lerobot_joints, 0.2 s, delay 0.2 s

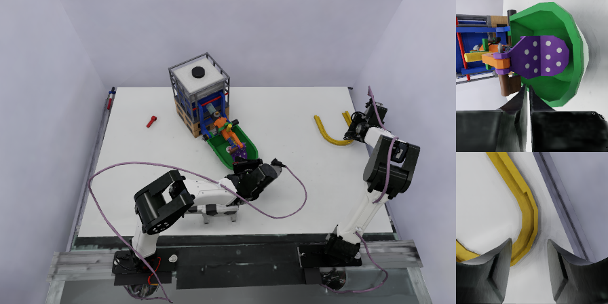R joints -23 119 76 -3 2 1, 472 -513 46, 64 -31 -70, -42 -91 1, 43. L joints -65 110 66 3 -51 39, 324 -13 115, 91 -8 -41, -42 -24 -87, 0. Camera -169 60 981, 52 -3 -86, -3 -100 2
{"right_j1.pos": -22.7, "right_j2.pos": 119.1, "right_j3.pos": 76.2, "right_j4.pos": -3.0, "right_j5.pos": 2.2, "right_j6.pos": 0.9, "right_grip.pos": 46, "left_j1.pos": -64.5, "left_j2.pos": 110.4, "left_j3.pos": 65.9, "left_j4.pos": 2.8, "left_j5.pos": -50.9, "left_j6.pos": 39.5, "left_grip.pos": 0}

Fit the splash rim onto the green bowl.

{"right_j1.pos": -22.7, "right_j2.pos": 119.1, "right_j3.pos": 76.2, "right_j4.pos": -3.0, "right_j5.pos": 2.2, "right_j6.pos": 0.9, "right_grip.pos": 47, "left_j1.pos": -66.2, "left_j2.pos": 107.1, "left_j3.pos": 71.1, "left_j4.pos": -6.5, "left_j5.pos": -53.0, "left_j6.pos": 36.6, "left_grip.pos": 0}
